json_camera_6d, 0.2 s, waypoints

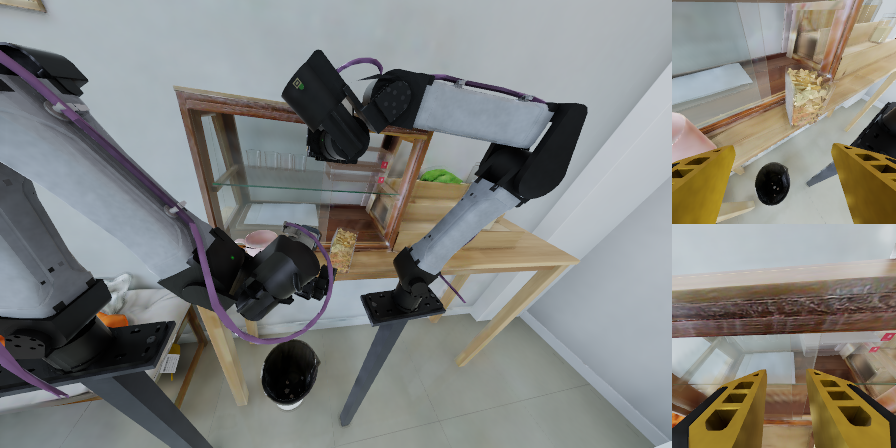R -23 -181 433, -23 -34 91, 96 4 26, 34. L -63 89 441, 31 -11 95, 92 30 -26, 92. Camera 409, 13 -85 -52
{"right": {"position": [-0.023, -0.181, 0.433], "rotation": [0.126, -0.940, -0.316, 0.965, 0.042, 0.260], "gripper": 0.034}, "left": {"position": [-0.063, 0.089, 0.441], "rotation": [0.252, -0.949, -0.189, 0.918, 0.296, -0.263], "gripper": 0.092}}

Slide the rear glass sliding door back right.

{"right": {"position": [-0.006, -0.180, 0.440], "rotation": [0.078, -0.965, -0.250, 0.981, 0.029, 0.193], "gripper": 0.022}, "left": {"position": [-0.063, 0.089, 0.441], "rotation": [0.252, -0.949, -0.188, 0.919, 0.296, -0.262], "gripper": 0.093}}
